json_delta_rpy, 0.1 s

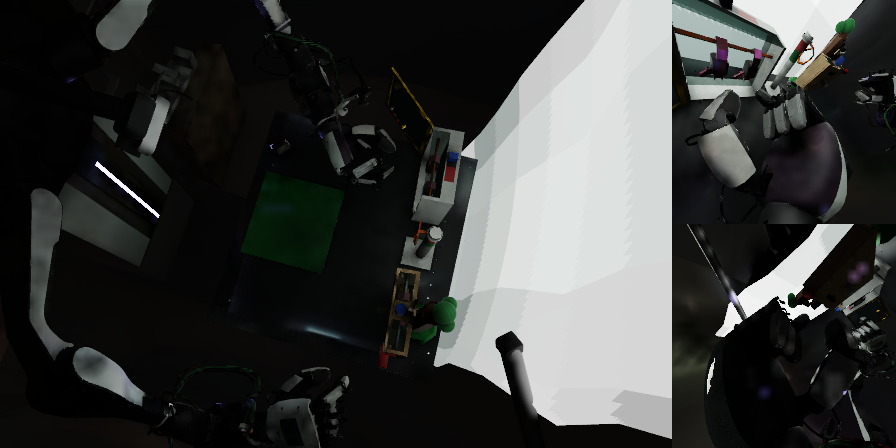R 529 -290 184, 34 87 -35, -76 3 -65, 26, tips 19 98 73, 20 47 77, 16 74 8, 35 72 0, 51 73 -14. L 525 171 117, 84 17 -52, 19 -98 -2, 27, tips 33 -95 69, 30 -41 70, 21 -72 11, 36 -69 -3, 50 -67 -14. Camera 531 -268 1162, -7 25 -97, 97 26 0

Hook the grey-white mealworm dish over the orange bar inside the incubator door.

{"right": {"grip": 0.34}, "left": {"position": {"x": -12.1, "y": 2.6, "z": -0.1}, "rotation": {"roll": 0.6, "pitch": 0.0, "yaw": -2.0}, "grip": 0.38, "thumb": {"thumb_x": 0.0, "thumb_y": -1.1, "thumb_z": 0.3}, "index": {"index_x": 0.0, "index_y": 1.1, "index_z": 0.4}}}
